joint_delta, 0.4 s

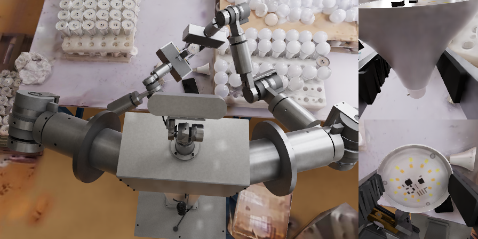R joints 153 -102 -96 -62 4 109 32, 528 -11 256, 21 32 -92, 4 -95 -32, 61. L joints 64 94 -42 -86 23 52 -12, 536 2 216, 76 -56 -34, -65 -64 -41, 42. Camera -249 4 1370, 35 2 -94, 6 -100 0

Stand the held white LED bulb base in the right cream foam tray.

R500500500500500500500495 L518492503454502526510527
